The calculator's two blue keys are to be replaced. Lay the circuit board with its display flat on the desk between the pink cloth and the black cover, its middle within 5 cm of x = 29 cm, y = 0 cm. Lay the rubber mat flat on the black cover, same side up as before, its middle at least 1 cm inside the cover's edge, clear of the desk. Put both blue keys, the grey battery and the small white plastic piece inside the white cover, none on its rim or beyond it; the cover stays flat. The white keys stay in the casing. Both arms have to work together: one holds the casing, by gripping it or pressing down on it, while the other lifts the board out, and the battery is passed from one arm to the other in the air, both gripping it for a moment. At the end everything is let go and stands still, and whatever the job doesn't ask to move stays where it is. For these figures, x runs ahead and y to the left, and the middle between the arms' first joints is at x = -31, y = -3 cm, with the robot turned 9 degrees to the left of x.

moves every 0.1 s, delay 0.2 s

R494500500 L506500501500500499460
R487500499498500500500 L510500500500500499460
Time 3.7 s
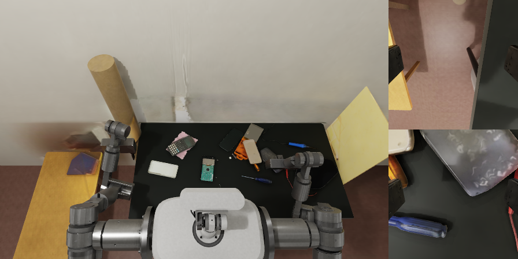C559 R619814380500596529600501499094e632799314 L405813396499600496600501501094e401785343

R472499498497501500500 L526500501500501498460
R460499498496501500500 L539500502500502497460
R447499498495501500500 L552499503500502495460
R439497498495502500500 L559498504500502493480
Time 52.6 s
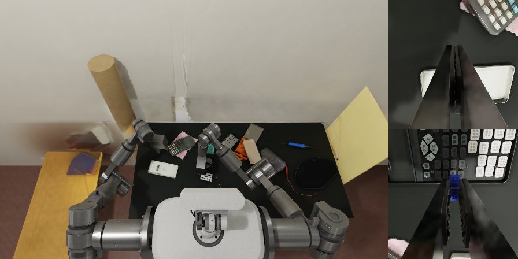C559 R514819383500600500485500401007e574772346 L450811406518598502598482488000e400777352

Re496502496 L495499500498496499500
hold
hold
hold
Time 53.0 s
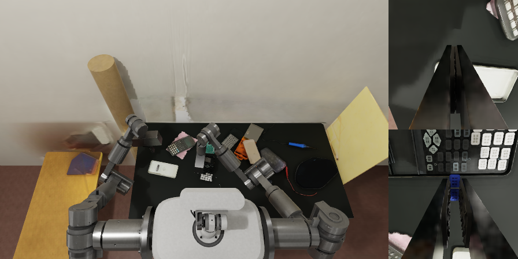C559 R513819384500600501485501401007e572771346 L446811406519598500598481496000e400777352

hold
R493499500502496501500
R486499499503493501500
R470498497508486503500
R457497496512479504500
R446496494513474507500
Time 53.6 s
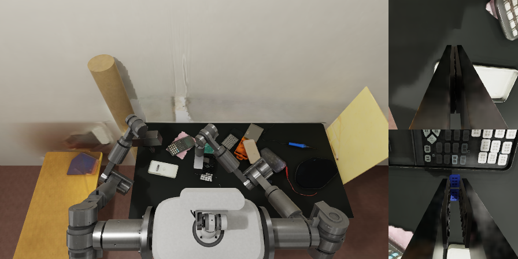C559 R507819384498600507496507400007e570772345 L446810406519598500598481497000e400777352

R439496493514472509500
R443498494513474510500
R449500494510477509500
R463509498506485507500
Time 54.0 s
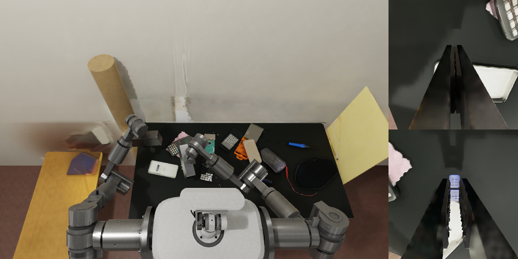C559 R483817381480595522533528410007e566773341 L446810406519598500598481497000e400777352

R473515501504491505500e497507490
R486518501502496502500
R494517501
R498513501
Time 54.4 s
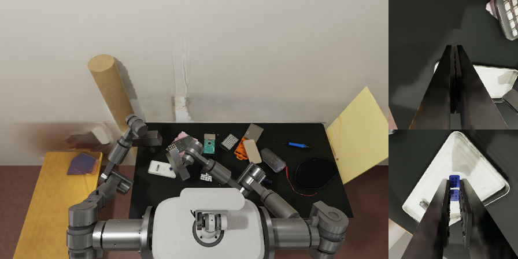C559 R471822381469592525544537418007e565775338 L446810406519598500598481497000e400777352

R499509500
R500504500500500500517
R500500500500500500517
R500499500500500500507
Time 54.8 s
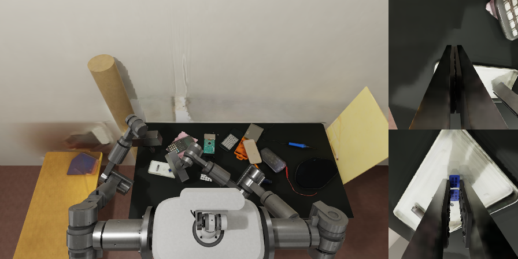C559 R470826382469592525544537418017e565776337 L446810406519598500598481497000e400777352

hold
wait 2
R501493499
R503486498
R511473492499499499500
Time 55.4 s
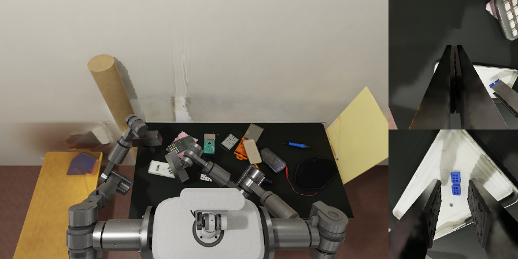C559 R471826381470592524544536418023e565776337 L446810406519598500598481497000e400777352

R517462487498499498500
R523466483498500497500
R527473479497500496500
R524481482497499496500
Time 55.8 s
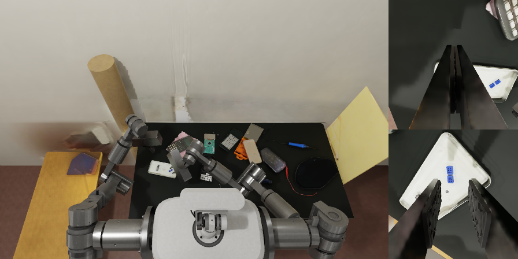C559 R477812376472593522546534418023e565774340 L446810406519598500598481497000e400777352

R519485486498499497500
R513490491
R508494494499500499500
R503497497
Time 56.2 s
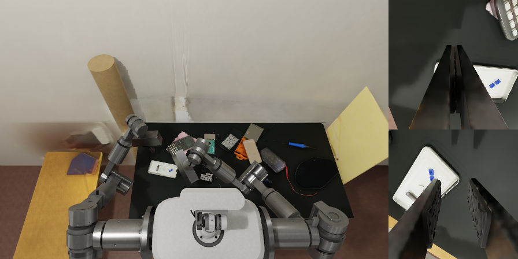C559 R485806369476595519548529417023e567773341 L446810406519598500598481497000e400777352

hold
hold
hold
hold
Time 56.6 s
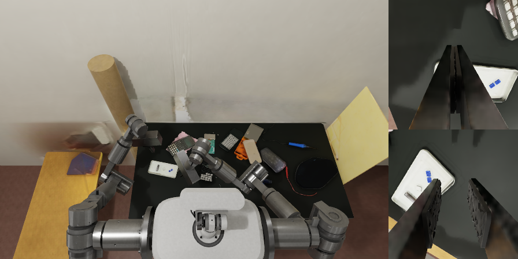C559 R486805369476595518548528417023e567773341 L446810406519598500598481497000e400777352

hold
hold
hold
hold
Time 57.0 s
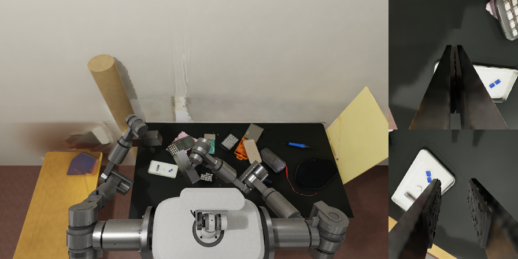C559 R486805369477595518548528417023e567773341 L446810406519598500598481497000e400777352

hold
hold
hold
hold
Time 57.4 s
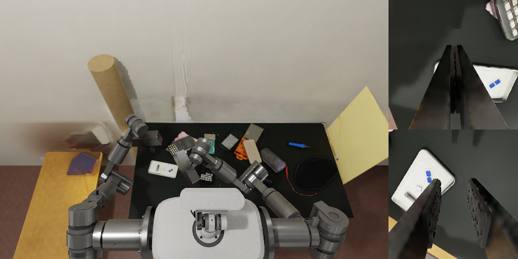C559 R486805369476595518548528417023e567773341 L446810406519598500598481497000e400777352

hold
hold
hold
hold
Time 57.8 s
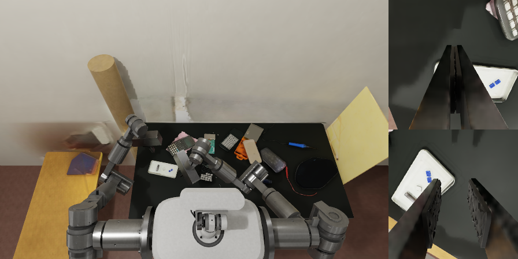C559 R486805369476595518548528417023e567773341 L446810406519598500598481497000e400777352

done
